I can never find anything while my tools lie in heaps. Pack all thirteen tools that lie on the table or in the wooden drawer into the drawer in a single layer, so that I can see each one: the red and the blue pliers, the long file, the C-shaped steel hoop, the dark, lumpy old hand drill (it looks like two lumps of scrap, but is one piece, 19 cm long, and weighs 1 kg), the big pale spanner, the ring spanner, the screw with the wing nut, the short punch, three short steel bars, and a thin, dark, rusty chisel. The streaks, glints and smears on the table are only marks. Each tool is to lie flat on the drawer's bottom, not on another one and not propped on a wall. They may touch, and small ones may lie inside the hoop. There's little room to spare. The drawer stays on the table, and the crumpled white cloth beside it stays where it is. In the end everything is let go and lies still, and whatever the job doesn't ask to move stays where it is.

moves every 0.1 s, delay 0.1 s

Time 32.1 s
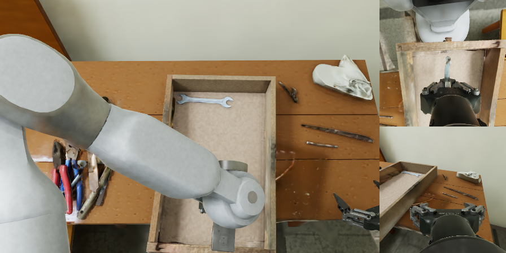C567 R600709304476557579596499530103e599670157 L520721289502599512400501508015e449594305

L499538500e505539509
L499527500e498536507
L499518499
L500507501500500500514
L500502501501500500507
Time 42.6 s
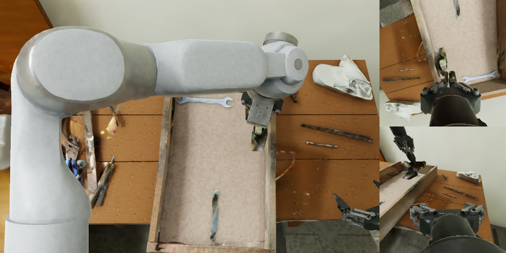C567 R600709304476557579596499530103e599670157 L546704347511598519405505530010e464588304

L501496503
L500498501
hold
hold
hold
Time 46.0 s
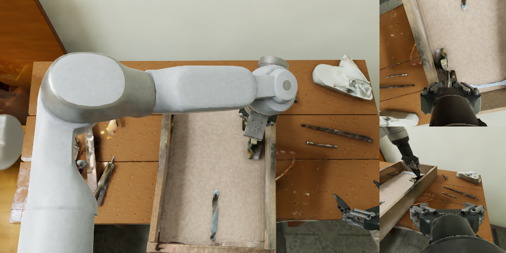C567 R600709304476557579596499530103e599670157 L547721348511598519405505530017e459611309

L467472503500496500526e464489497
L452487503500494500526e453497495
L438499500499492500519
L435499499499492501505
L431499501499492501500
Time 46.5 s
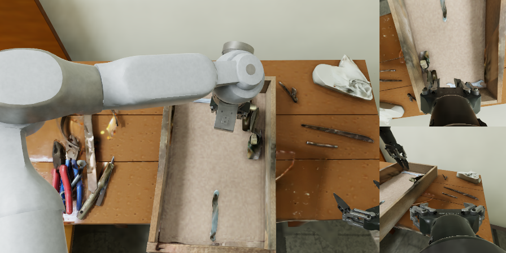C567 R600709304476557579596499530103e599670157 L529712348509598519402505522042e442606307

L432499500499492501500
L431499501498492501500
L432499500498492501500
L431499502499491500500
L431499501499492500500
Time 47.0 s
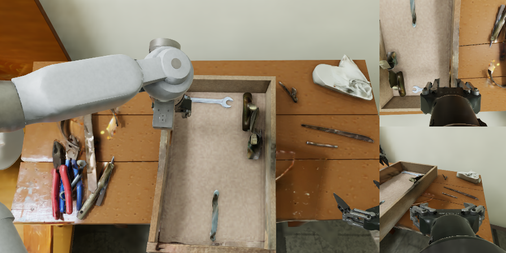C567 R600709304476557579596499530103e599670157 L490712347504599517400503505042e415604294

L431499501499492500500
L432498502499492500500
L432499502499491501500e468497467
L431499503499491501500e472497467
L435508504499492500500
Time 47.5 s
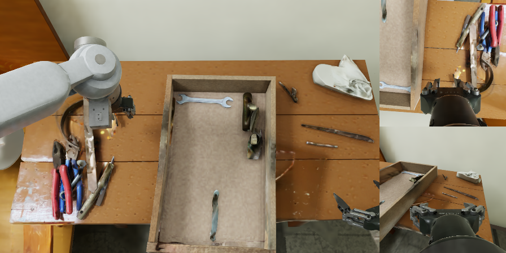C567 R600709304476557579596499530103e599670157 L458712346501599514400502492042e397604278

L439517504499492500500
L457521502499494500500
L472520501500496500500
L488511501
L494504500e501496500
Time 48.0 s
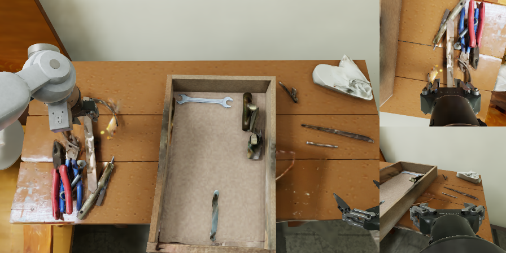C567 R600709304476557579596499530103e599670157 L433720346499599513402501482042e389608268

L499499502e502494502
L499498502
L500498502
L501499502
L500499502
hold
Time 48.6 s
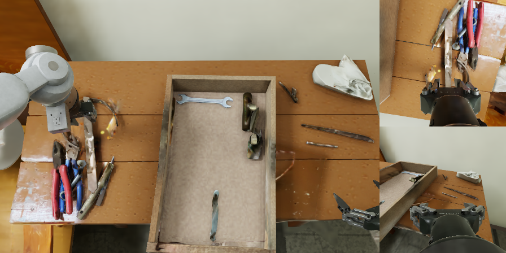C567 R600709304476557579596499530103e599670157 L432721346499599513402501481042e389607268

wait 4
L500500496
L500500492
L499501483
L498502476
L500510479
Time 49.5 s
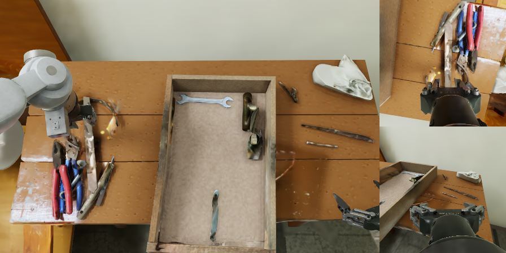C567 R600709304476557579596499530103e599670157 L432720342499599513402502481042e388607266

L501517486e500499500
L500524492e504499507
L499527497
L499521499
L498515498
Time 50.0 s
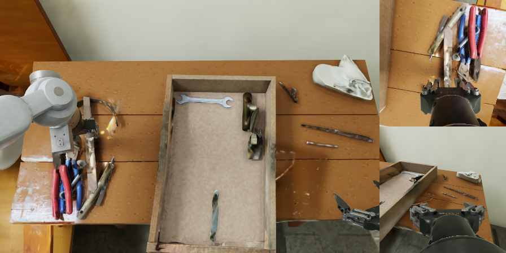C567 R600709304476557579596499530103e599670157 L433730338500599513402502481042e388608265

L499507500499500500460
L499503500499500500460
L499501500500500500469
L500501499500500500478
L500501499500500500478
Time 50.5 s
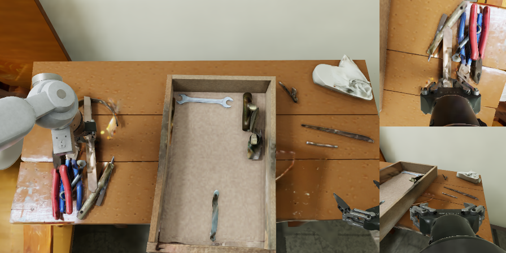C567 R600709304476557579596499530103e599670157 L433732338499599513402502481023e388609267

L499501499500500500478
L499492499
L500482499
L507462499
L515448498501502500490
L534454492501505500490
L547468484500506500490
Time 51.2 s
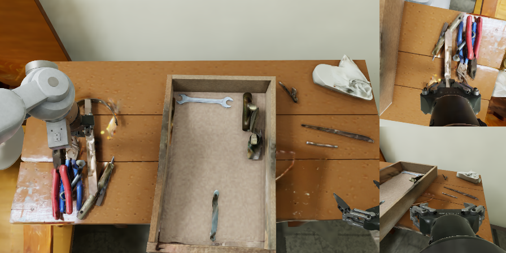C567 R600709304476557579596499530103e599670157 L436718336499599512402501482006e387604263

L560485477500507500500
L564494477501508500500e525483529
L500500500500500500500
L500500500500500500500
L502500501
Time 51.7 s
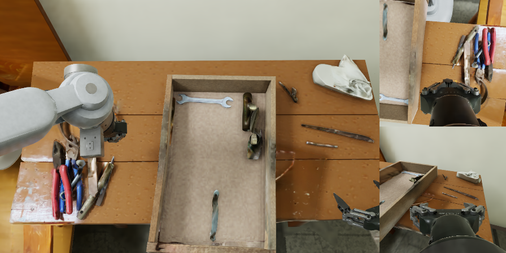C567 R600709304476557579596499530103e599670157 L454712331500599513401502488000e392598270

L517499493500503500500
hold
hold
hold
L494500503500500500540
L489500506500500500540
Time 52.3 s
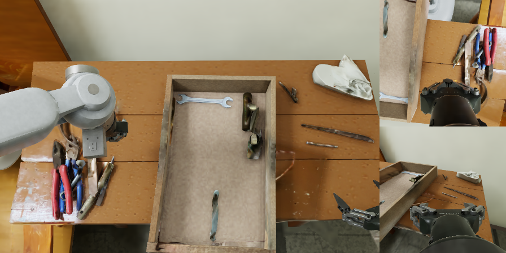C567 R600709304476557579596499530103e599670157 L457712330500599513401502488000e393598270

L474501515500498500535
L462501523500498499515
L455512527500497499500
L455523527500496500500
L467525517500497500500
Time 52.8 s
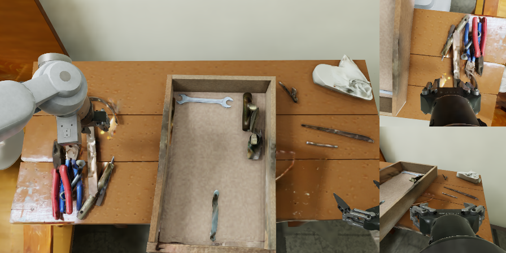C567 R600709304476557579596499530103e599670157 L444714337501599513401503488042e389601266

L477519512
L490509505e503498503
L495503502e503495503
L500498502
L501499502
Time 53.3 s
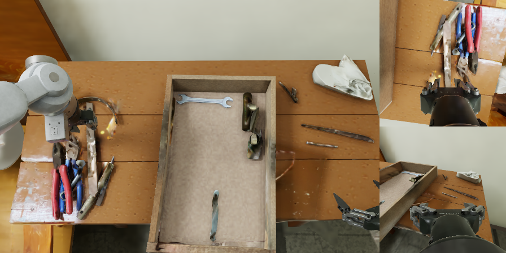C567 R600709304476557579596499530103e599670157 L433722341501599513401502485042e389603266

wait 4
L500499494500499500496
L500500488
L501504480499499500500
L501507476499498500500
L501519483
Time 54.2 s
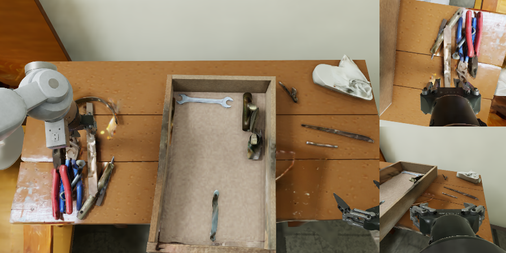C567 R600709304476557579596499530103e599670157 L434722338500599513401503484039e388603264

L501530491
L500529495e507502512
L499520498e506500510
L498509500500501501462
L498504500500500500462
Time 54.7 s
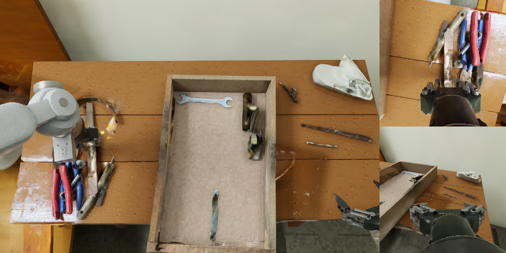C567 R600709304476557579596499530103e599670157 L435733334501599513402503483033e389605267

L499501500500500500474
L499501499500500500493
hold
hold
hold
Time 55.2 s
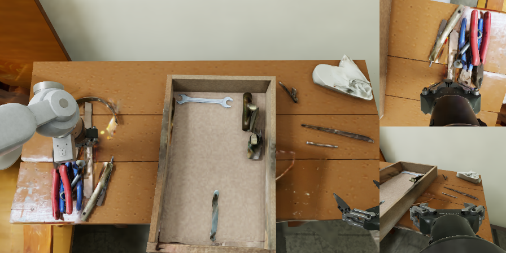C567 R600709304476557579596499530103e599670157 L434733334501599513402503483000e389605267

hold
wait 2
L500492500
L500483500
L500465506501504500500
L500452510501507500500
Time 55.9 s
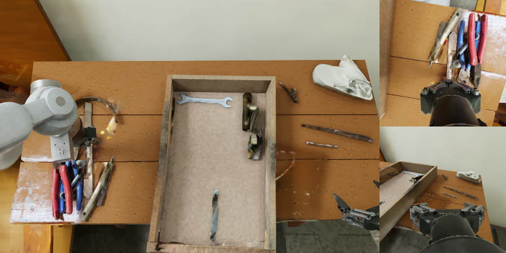C567 R600709304476557579596499530103e599670157 L434729333500599512401502484000e388603265

L498453524501516499521
L495463534501525499521
L489480545501530499518e547435533
L483489550501535500505e555448541
L478499553500540500500e549478543
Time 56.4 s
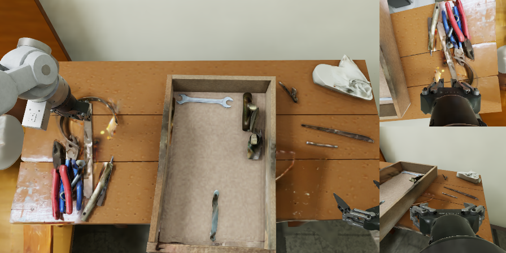C567 R600709304476557579596499530103e599670157 L434713347509599513402506520021e396590269

L478500559500545500500e551496549
L479515556499546501500e553515556
L479528552498544502500e552535558
L480530538497532502500e539540545
L483522527500515502500
